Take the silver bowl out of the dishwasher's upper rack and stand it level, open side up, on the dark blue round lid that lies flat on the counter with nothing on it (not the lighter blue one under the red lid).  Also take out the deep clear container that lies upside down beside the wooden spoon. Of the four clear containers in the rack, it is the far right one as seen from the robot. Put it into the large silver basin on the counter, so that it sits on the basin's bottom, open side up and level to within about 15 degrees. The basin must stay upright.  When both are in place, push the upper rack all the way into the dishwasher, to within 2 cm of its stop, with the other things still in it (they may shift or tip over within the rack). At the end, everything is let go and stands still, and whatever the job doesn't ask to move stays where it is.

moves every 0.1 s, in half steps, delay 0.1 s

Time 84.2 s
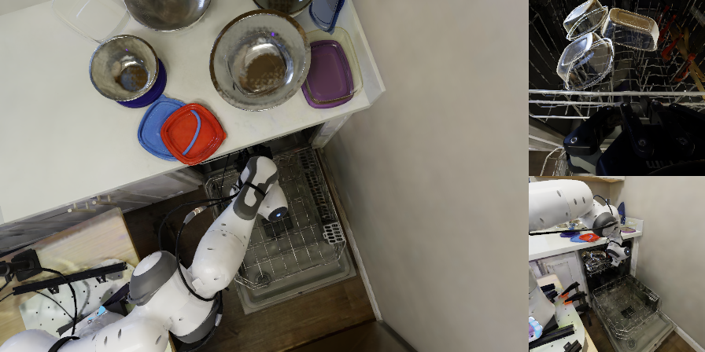C584 R486810314470560575593499538022e454688203

R501498518501508504500
R503498518501508504500
R502498516501508504500
R502498516501508502500
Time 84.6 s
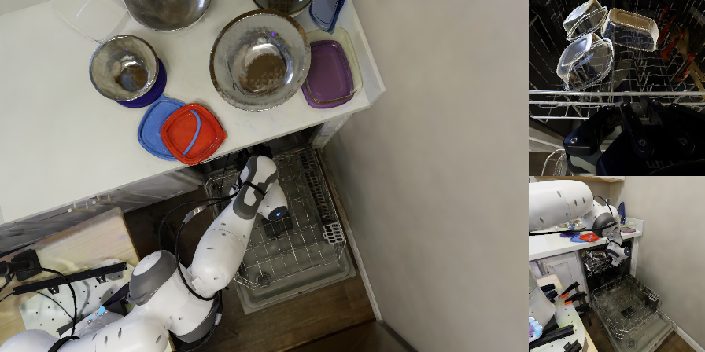C584 R486810315470559575593500537022e453688203

R504498514500506500500
R505498509
R505498505
R506498500
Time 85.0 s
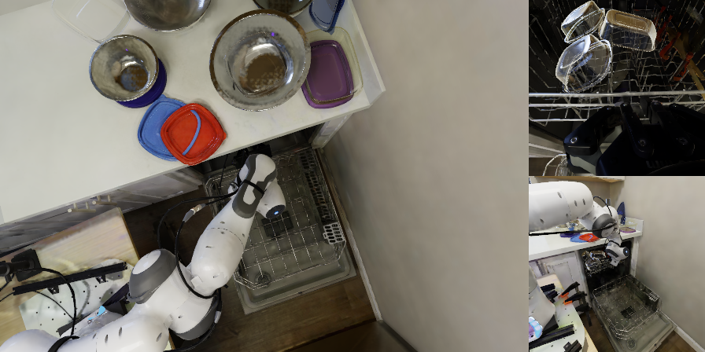C584 R486810317472559576594500535022e453689204

R506498498
R505498496
R501498496
R496498495
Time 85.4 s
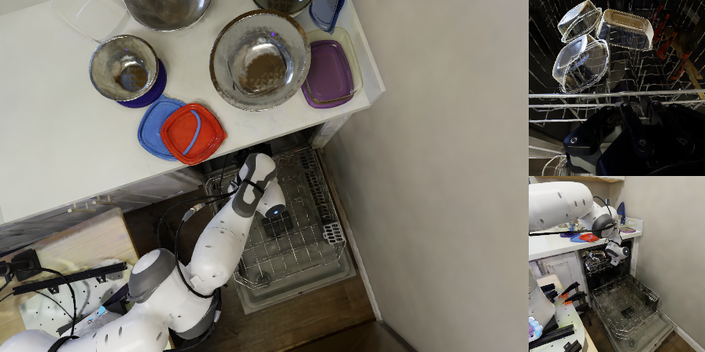C584 R487810318473559576594500534022e453689204

R496498495
R496498495
R496498495
R496498495
R505498474
R512500453
R520492428501498502509
R520486414501498502509
R514478415501496502506
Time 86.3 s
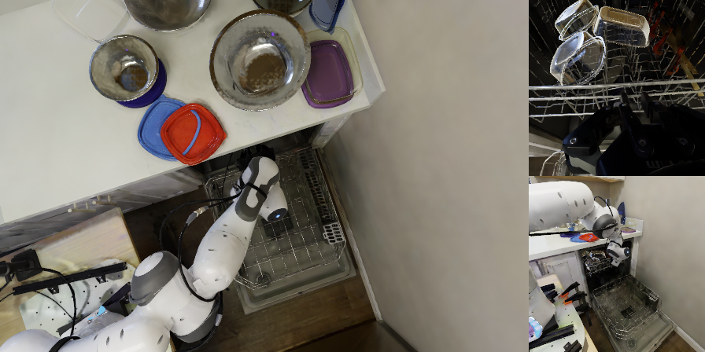C584 R490810313474559576595500532028e454688202

R504472424502494499513
R495470435502492499513
R489472445500492500512
R485474454500492500500
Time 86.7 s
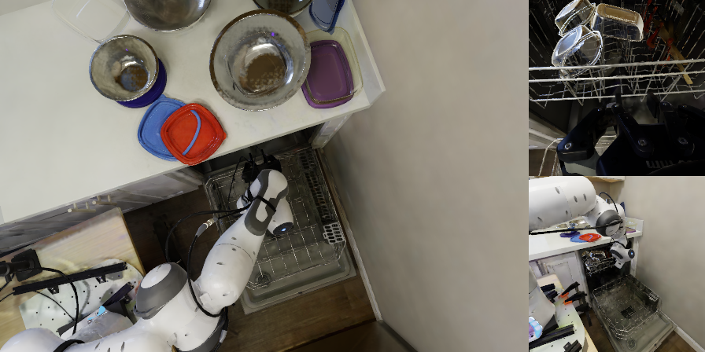C584 R495808304475559577595500531042e458684196

R485478459500492500500
R486480462500492500500
R488482462502492499500
R489484461502492499500
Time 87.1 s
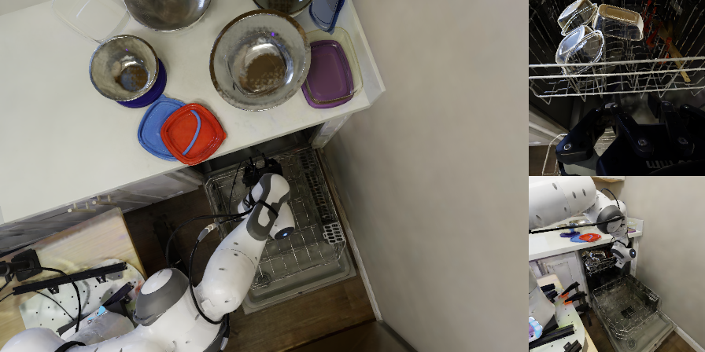C584 R495806301475559576595500531044e459681194

R489484461502494499500
R489486466500494500500
R486488473500494500500
R484488479502492499500
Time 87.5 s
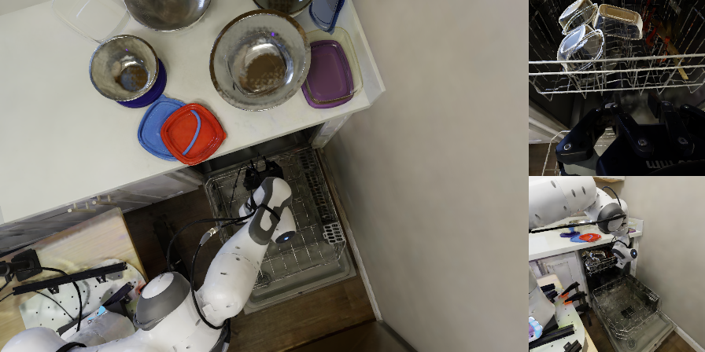C584 R496806298475559576595500531044e460680192

R483490482502492499500
R485492481502494499500
R486492481500494500500
R489492482
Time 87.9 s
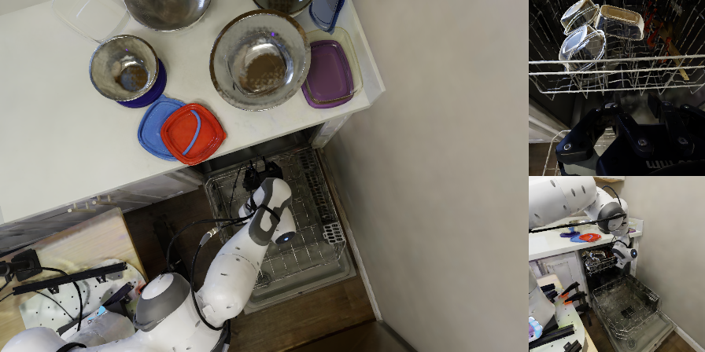C584 R495805298474559576595500532044e460679192

R494492487
R496496493
hold
hold
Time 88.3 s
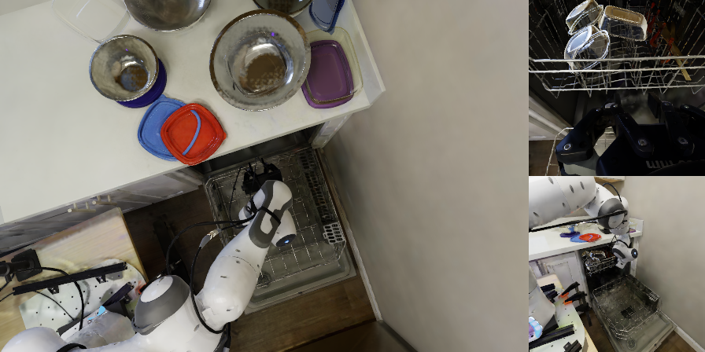C584 R494804296473559576594500534044e460677191

R501504502
R501504502
R503504503
R501502504
R501502504
R501502504
R501502504
R501502504
R503502503
R503502503
R503502503
R504502501
R504502501
R504502501
R502502501
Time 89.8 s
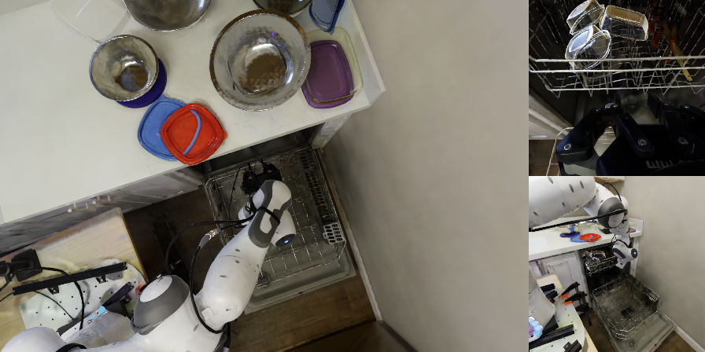C584 R494804296472559576594500534044e460676191

hold
hold
hold
hold
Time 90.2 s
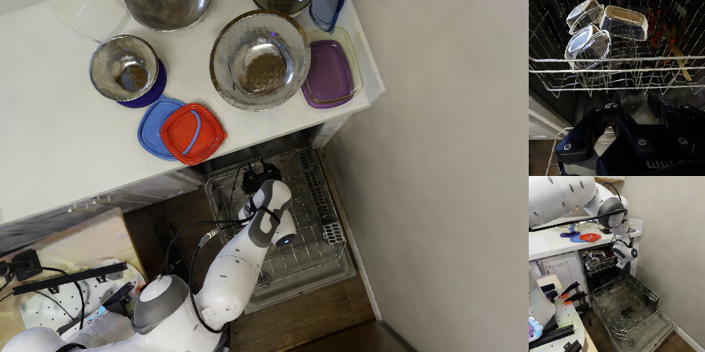C584 R494804296472559576594500534044e460676191

done
